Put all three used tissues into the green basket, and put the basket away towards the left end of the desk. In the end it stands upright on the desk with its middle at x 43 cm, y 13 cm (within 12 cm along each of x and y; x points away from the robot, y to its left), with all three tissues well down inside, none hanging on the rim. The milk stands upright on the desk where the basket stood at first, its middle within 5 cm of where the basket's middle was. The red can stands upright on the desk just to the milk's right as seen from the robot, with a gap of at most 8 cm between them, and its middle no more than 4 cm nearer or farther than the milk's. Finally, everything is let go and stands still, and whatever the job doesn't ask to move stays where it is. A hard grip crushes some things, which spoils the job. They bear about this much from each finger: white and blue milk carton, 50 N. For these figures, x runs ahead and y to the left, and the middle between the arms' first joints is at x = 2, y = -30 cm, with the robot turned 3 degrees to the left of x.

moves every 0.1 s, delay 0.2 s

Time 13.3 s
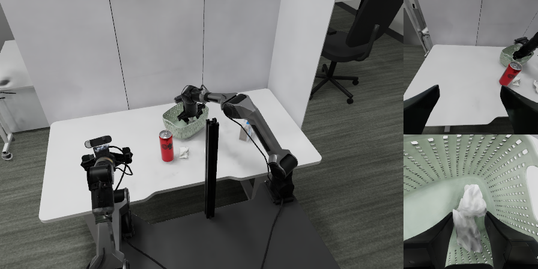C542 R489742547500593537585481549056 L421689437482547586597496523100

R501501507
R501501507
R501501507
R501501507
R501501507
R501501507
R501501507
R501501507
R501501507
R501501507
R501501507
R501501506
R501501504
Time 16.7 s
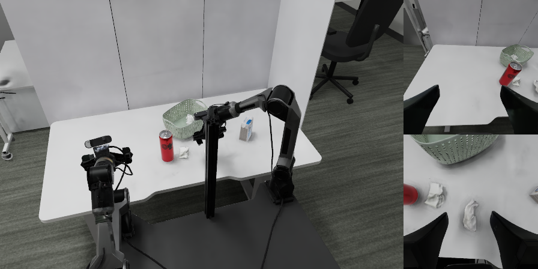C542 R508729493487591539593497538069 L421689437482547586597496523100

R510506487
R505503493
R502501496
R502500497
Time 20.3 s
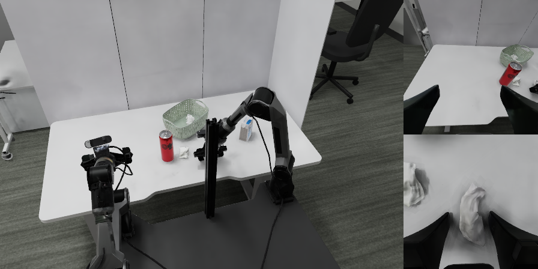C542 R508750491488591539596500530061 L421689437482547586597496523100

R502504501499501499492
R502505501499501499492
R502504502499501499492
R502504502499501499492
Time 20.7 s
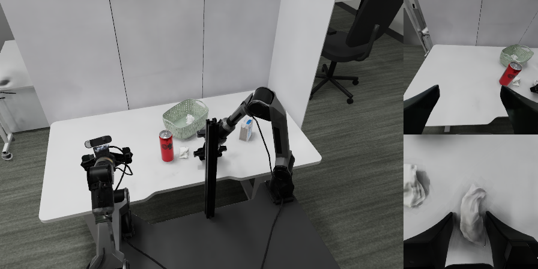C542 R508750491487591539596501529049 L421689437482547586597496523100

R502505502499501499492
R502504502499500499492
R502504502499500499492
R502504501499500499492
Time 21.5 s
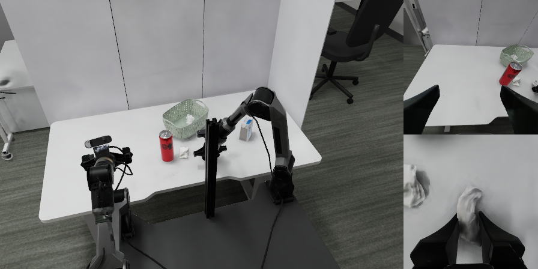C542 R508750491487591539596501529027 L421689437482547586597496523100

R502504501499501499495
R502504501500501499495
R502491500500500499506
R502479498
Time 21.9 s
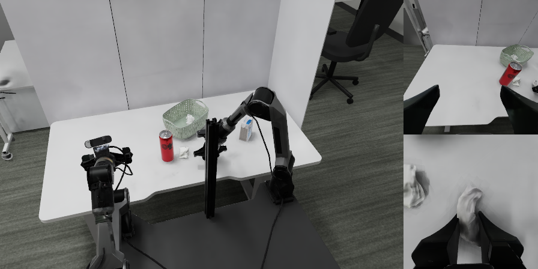C542 R508750491487591539596501529026 L421689437482547586597496523100

R504468495
R502460493
R501463492
R500469491
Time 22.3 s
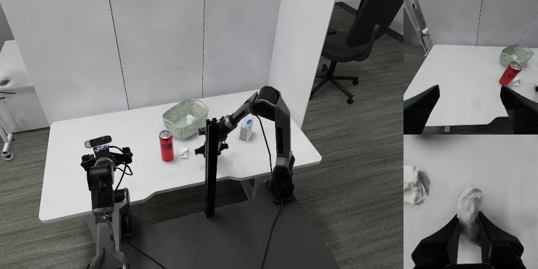C542 R510745490489592538596500528026 L421689437482547586597496523100

R499480494
R498487497
R497491499
R497492500
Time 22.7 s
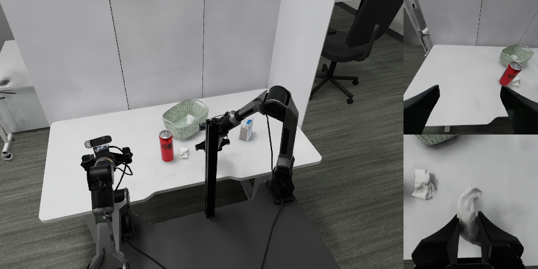C542 R511738488489592538596500528026 L421689437482547586597496523100

R496493500
R496493500
R496493500
R496493501
R496493501
R496493500
R497493500
R497493501
R497493501
R497493500
R497493500
R497493501
R497493501
R497493500
R497493500
R497493501
R497494501
R497493500
R497493500
R497494501
R497494501
R486482501500498505500
R474470502500495509500
R460456512500490511500
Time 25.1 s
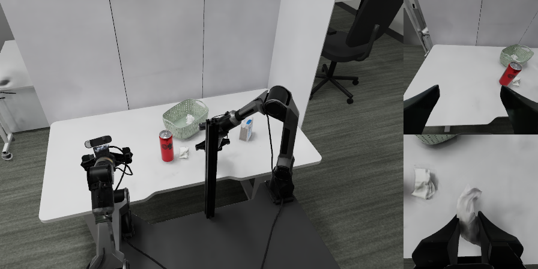C542 R510737488489592538596500529025 L421689437482547586597496523100

R452448521500487510500
R450449537500483506500
R451456547499479502500
R457473557497473498500
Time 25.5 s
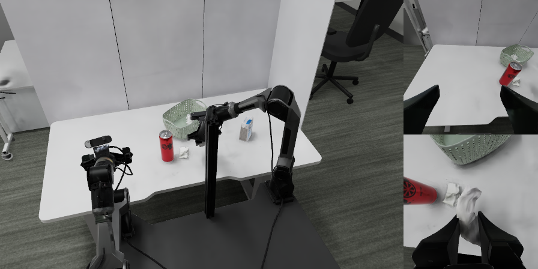C542 R497725492475590535592510539025 L421689437482547586597496523100

R460485562497469497500
R467501565497465500500
R471512565498463502500
R479525558500464505500
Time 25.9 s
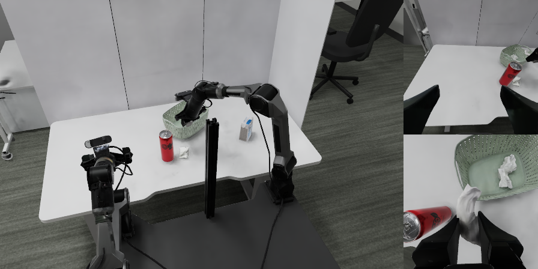C542 R482717512467592523577512562025 L421689437482547586597496523100

R484533551501467507500
R489536537502475507500
R491536527502481506500
R493531516502488505500
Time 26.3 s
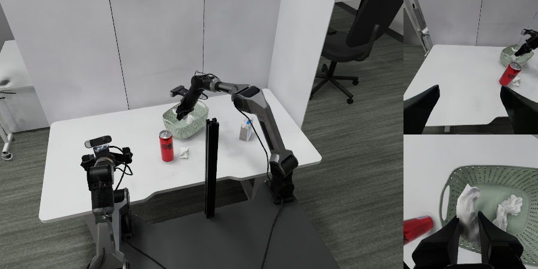C542 R476727533457590507549517586025 L421689437482547586597496523100

R494526511502492504500
R494519507502496503500
R495514507502498503500
R495505506503500503525
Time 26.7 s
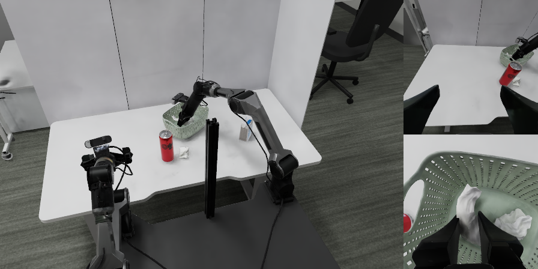C542 R475741537454589499535519592025 L421689437482547586597496523100

R496499505503500503525
R497496504502500502514
R498496503
R499496502
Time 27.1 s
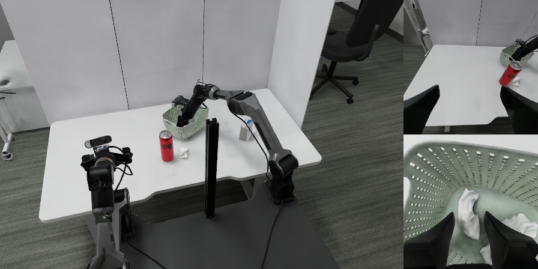C542 R474744538452588500534518592048 L421689437482547586597496523100

R499496502
R499496502
R498496502
R499496502
R499496502
R499496502
R498496502
R498496502
R498496501
R498496502
R498496501
R498496501
R498496502
R498496501
R498496501
R498496501
R498496502
R498496501
R499496501
R499497501
R499497501
R499497501
R499497502
R499497501
R501485505502505501500 L500488508497499494495
R503474509503509501500 L500476517493499488495
R513461508502517499500 L502464536488497482492
R523454506501523497500 L503460550485495478492
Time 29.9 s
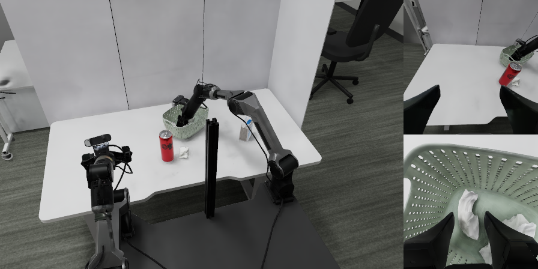C542 R474743539451587501535518592049 L421688438483550585597493524097

R534453501499530495536 L507467563484493478492
R540455497499533495536 L511475570483493479492
R545460494499535495521 L516488573483492483492
R548464492499535496500 L522498574484492484492
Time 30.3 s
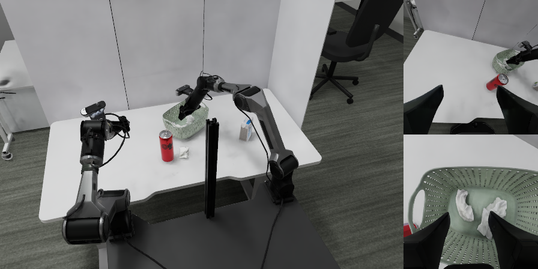C542 R482728540457589514559516579072 L422676455491566574592477532086

R550469489500535497500 L528509572485491487492
R551472488501535498500 L529516569485491490492
R552476487502536498500 L532524565486491492492
R553478486503536499500 L534530562486491493492
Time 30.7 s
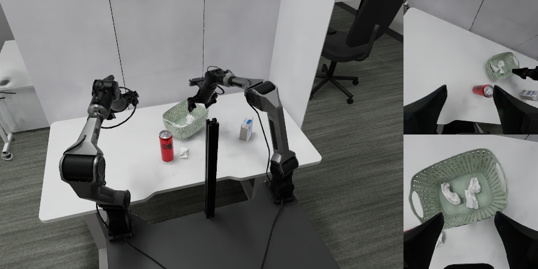C542 R499717537470592527586513550084 L430676480498580560584469544074

R555483485504535499500 L537535556488491495492
R557487484505535499500 L539540552488491496492
R559493483506535499500 L540546545489491497492
R561497482506535498500 L540549541489491498495
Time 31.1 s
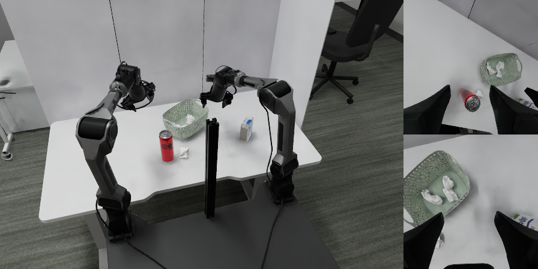C542 R516710532485591539599511512084 L442687501499589546577471557062

R560504482505532497500 L539549533490492499500
R558509483505529495500 L536547528491493500500
R550514485503523493500 L531541520493494501500
R544517487501518492500 L526535515494495501500
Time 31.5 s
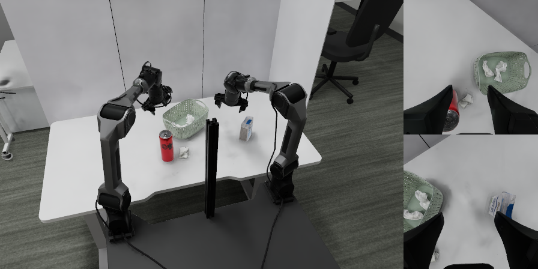C542 R535710526503589546596510475084 L455705515498594534571477567056

R534515491500513492500 L519527509496496501500
R527513492499509493500 L514520506497496501500
R518507496499505495500 L508510502498497501500
R512504498500503496500 L504503501
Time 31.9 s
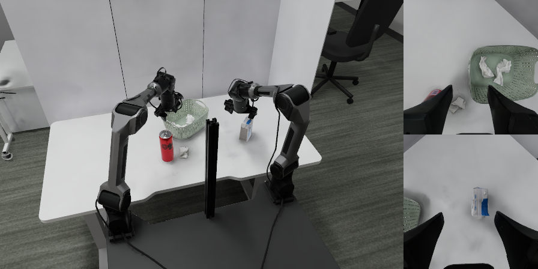C542 R547715522517588545591504458084 L464717520495596528568482571056

R508501499500502497500
R506501499500501497500 L500498499
R506501499500501497500 L500498499
R506501499500501497500 L500498498
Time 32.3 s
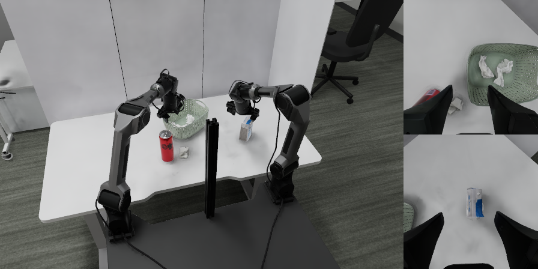C542 R549716521519587544590502456084 L465719521495596528566483573056

R506501499500501497500 L500499498
R506501498500501497500 L500499498
R506501498 L500499498
R504501499 L500499498
R503500499 L500499498
R503500499 L500499498
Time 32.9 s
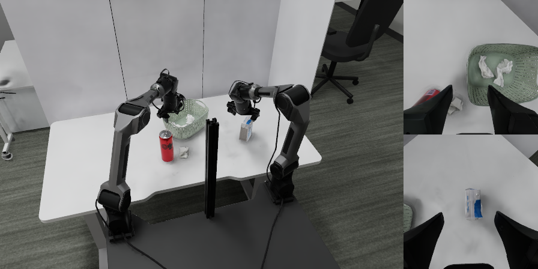C542 R549716521521587544589502455084 L465719521495596528566483573056

R503500499 L500499498
R503500499 L500499498
R503500499
R502500499
hold
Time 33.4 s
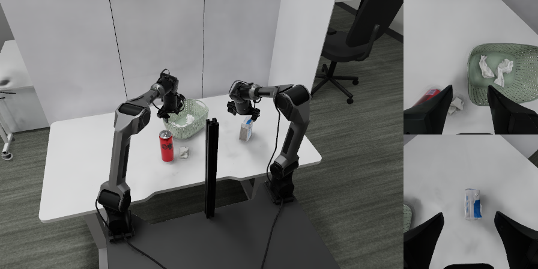C542 R550716521521587544589501455084 L465719521494596527566483573056

hold
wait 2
R504514504500501500500 L499512504
R508528509500503500500 L499526507
R508536513 L498535509
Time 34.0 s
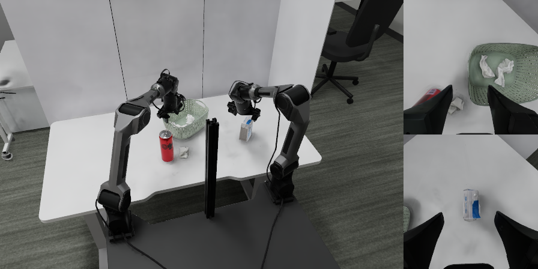C542 R551716521523587544589500455084 L465719521494596527566484573056

R506537515 L498539511
R504531514500501501500 L498534510
R503527512 L497528510
R502522510 L497523508
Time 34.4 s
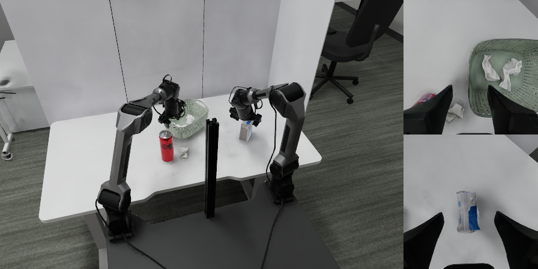C542 R554727524525587543588498452084 L466729522494596526567485573056

R502519508 L497519507
R501512506501500502494 L497513505501500499494
R500507503501500502494 L497508504501500499494
R499504502500500501488 L497505503501500500488
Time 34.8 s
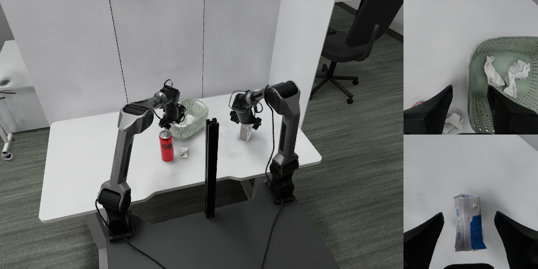C542 R555733527525587543588499452083 L465736523494596526567485573055

R499503501500500501488 L498504503501500500488
R499503501500500501488 L498504503501500500488
R499502502500500501488 L498504503501500499488
R499502501499499501488 L498504503501500499488
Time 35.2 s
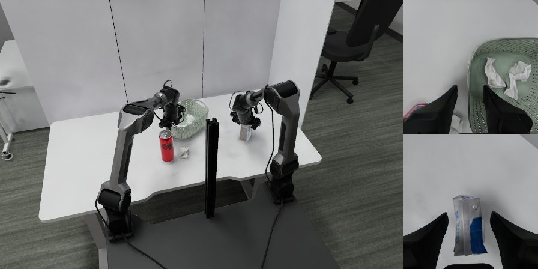C542 R555734527525587544587500451067 L465736524494596526567485573039

R499503501499499501488 L498504502501500499488
R498502501500500501488 L499504502500500500488
R498502501500500501488 L499503502500500500488
R498502501500500501488 L498503502500500499490
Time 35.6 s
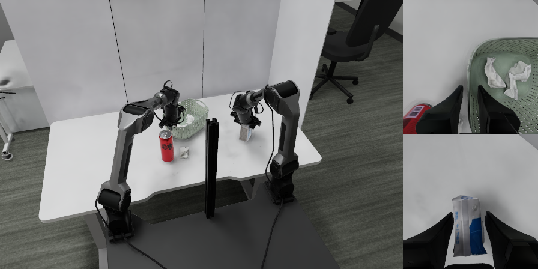C542 R555734527525587544587499451049 L465737524494596527567484573021

R499503500499500501488 L498502503501499499492
R499502500499500501488 L498502502501500500494
R499503500499500500488 L499502502501500499495
R499502501499500501494 L498502503
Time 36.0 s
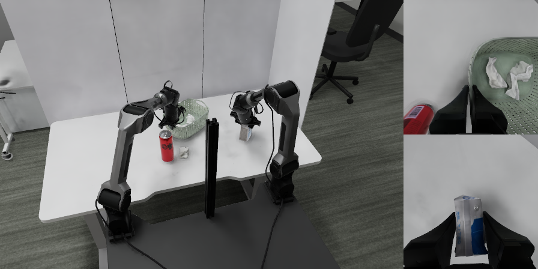C542 R555734527524587544588500452041 L465737524494596526567484573004

R499502500499500501494 L498502503
R499502501499500501494 L498502503
R499494500499500501504 L499494502501500499504
R499486500 L499485502
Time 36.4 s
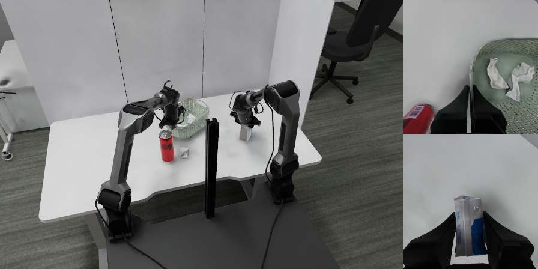C542 R555734527524587544588500452040 L465737524494596526567485573003

R499476500 L498476502
R499467502 L498466503
R498464505 L499464504
R497467506503500502500 L500467504502500498500
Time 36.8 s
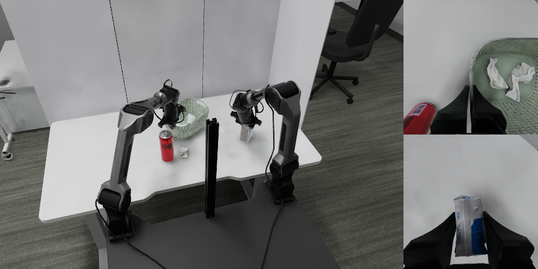C542 R555732526525588541588498452040 L464735523492597525567486573003

R497477506503500502500 L500477503
R497484505503500502500 L500486503
R497488506503500502500 L500490503
R496489506503500502500 L501491504503500498500
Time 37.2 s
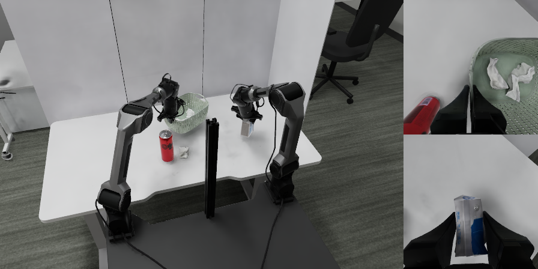C542 R556725526525588541587497451040 L464727523492597525567487573003

R496489506503499502500 L501492504503500498500
R496489506503499502500 L500492504503500498500
R496489506503499502500 L501492504503500498500
R496489506503500502500 L501492504503500498500
R496489506503500502500 L501492504503500498500
R495489506503500502500 L501492504503500498500
R495489507503499502500 L501492504503500498500
R495490507503499502500 L501493504502500498500
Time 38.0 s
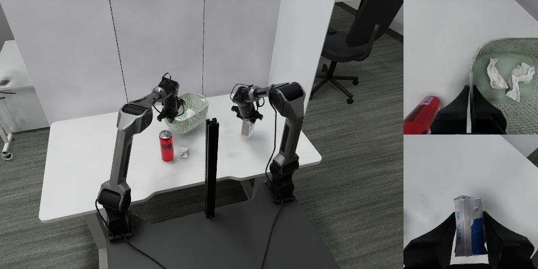C542 R556725525526588541587497451040 L464727523492597525567487573003

R495490506503500502500 L500496503
R495490506503500503500 L501498503
R496490506503500503500 L501498503
R496490507503500502500 L501498503
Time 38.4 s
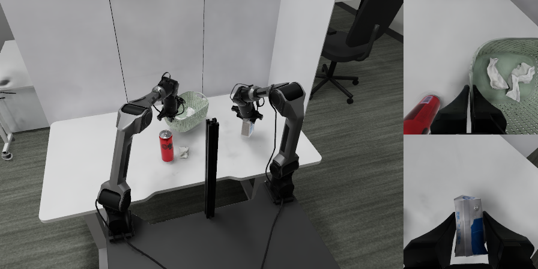C542 R556725526526588541587497451040 L464726524493596526567486573003

R495490507503499502500 L501498503
R495490507503499502500 L501498503
R495490506503499502500 L500498503
R495490506503499502500 L500499502
R495490506503499502500
R495490507503499502500
R496490507503499502500
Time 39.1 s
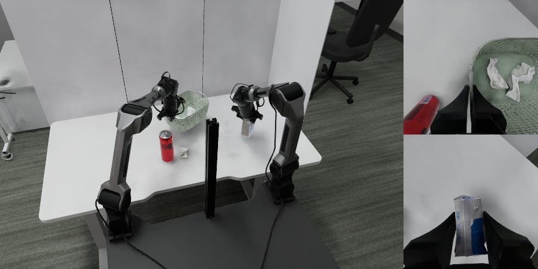C542 R556725526526588540587497451040 L464725524494596526567485573003

R496491505503500502500
R496492504502500502500
R497492504502500502500
R497492505503500502500 L487500495
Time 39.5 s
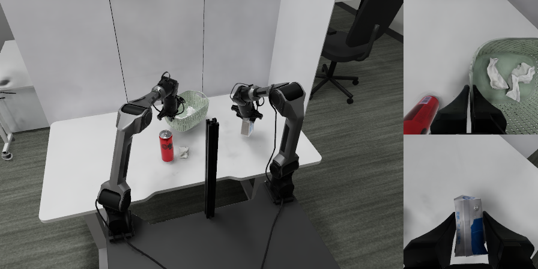C542 R556724526526588541587497451040 L465725524494596526567484573003

R497492505503499502500 L474500491
R483492508503496502500 L455501484
R469492511502493502500 L443502480
R449492515502488502500 L434503475
R436495516501484501500 L429503473
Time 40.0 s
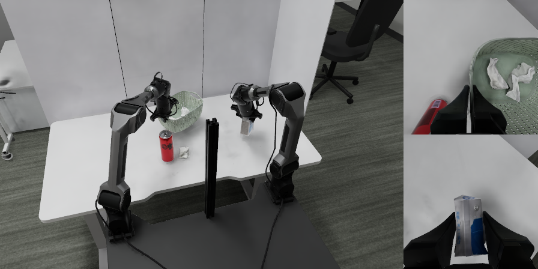C542 R554723527525587542588498452040 L455725521494596527567484573003

R426496517501481501500 L428503472500501501500
R421496518501480501500 L428503472
R419496519501480501500 L428503472
R417496518501480501500 L427504471
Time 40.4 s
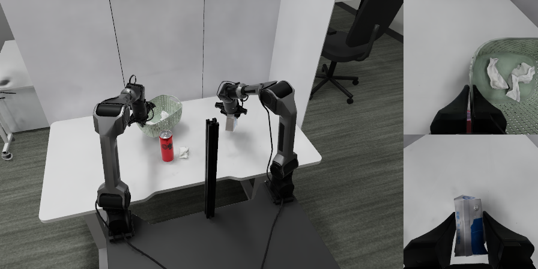C542 R534722532516587547595499468040 L430725512494596527566484573003

R421497517501480501500 L427504471
R424497516501480501500 L428504471499501501500
R433498514501483501500 L429505471
R439499513501484501500 L430505470
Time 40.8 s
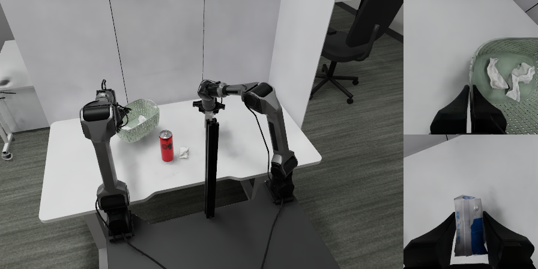C542 R508723538505587549599500490040 L405725503494596527566484573003

R450502510500487501500 L432506471
R458504509501489501500 L436508472
R471508506501493502500 L444512476
R480511504501495502500 L452514478497502498500
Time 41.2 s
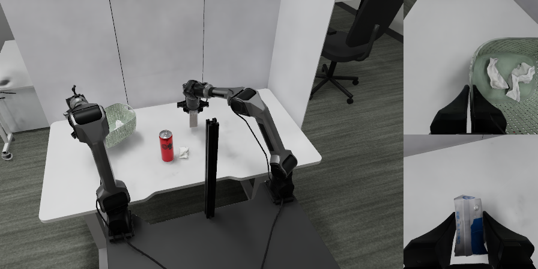C542 R490726542498587549600499506040 L380725494492596528566484573003

R486510503501497502500 L465518482497502498500
R488508504502497503500 L473521486498501497500
R488503504503497504500 L485524491498501497500
R489500504503498505500 L491525495499501497500
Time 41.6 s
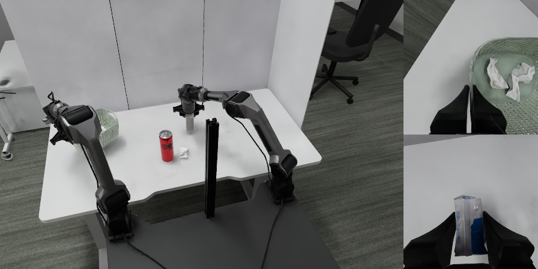C542 R486732543499588547599496509040 L363728487492596528567484573003

R491501503503498504500 L497523498
R493502503502499503500 L501522499
R493501503502499502500 L504521498498499497500
R494501502502498502500 L504519498498499497500
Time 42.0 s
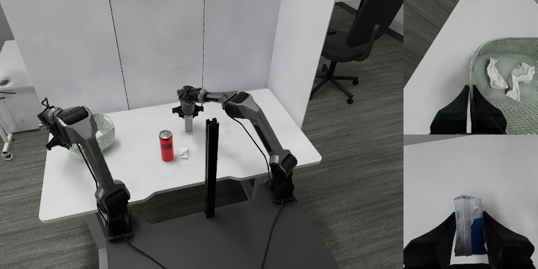C542 R485734543497588548599498511040 L359733486493596528568484572003

R494501502501498502500 L505515498498500497500
R494501502 L505511498
R494501502 L506509498499500497500
R494501502 L506509498499500497500
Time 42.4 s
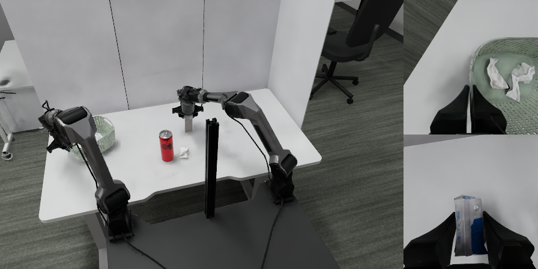C542 R485734543496587548599498511040 L358736486493596528568484572003

R494501502 L506509497499499497500
R494501502 L505508497498499497500
R494501502 L505508497498499497500
R494501501 L505507498
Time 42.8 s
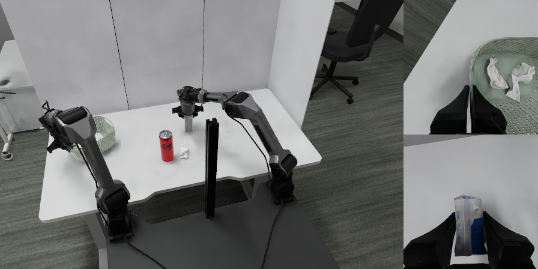C542 R485734543496587548599498511040 L358736486493596528568484572003

R496501501 L505507498
R497501501 L505507498
R498500500 L505507498
L505507498498500498500
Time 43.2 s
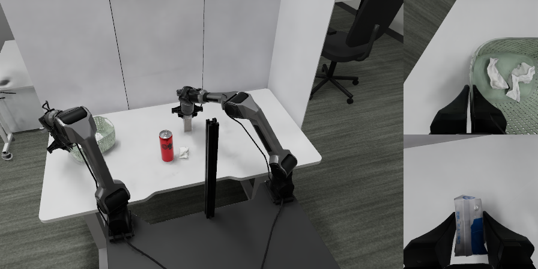C542 R484734544495587549599499512040 L358737486493596528568484572003

L505506498
L504505498
L503505497
L503505497
